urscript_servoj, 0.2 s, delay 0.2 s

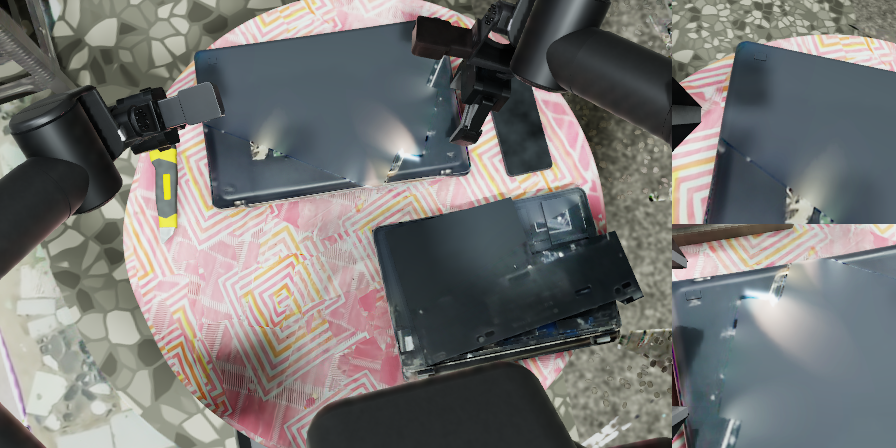R joints -73 -33 103 -62 -41 33 55, 471 -205 67, -20 32 -93, 92 -27 -29, 93. L joints -79 41 -115 -76 34 18 -21, 551 204 81, 35 -28 -89, -94 -10 -34, 0. Camera 148 45 1139, 18 -4 -98, -19 -98 0
servoj([-1.2757, -0.5783, 1.8035, -1.0788, -0.7166, 0.5746, 0.9684]) # right
rq_move(32) # right
servoj([-1.3844, 0.7118, -2.0147, -1.3248, 0.5965, 0.3147, -0.3584]) # left
rq_move(255) # left

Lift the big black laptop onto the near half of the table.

servoj([-1.3232, -0.5993, 1.8795, -1.0814, -0.8037, 0.5717, 0.9069]) # right
rq_move(30) # right
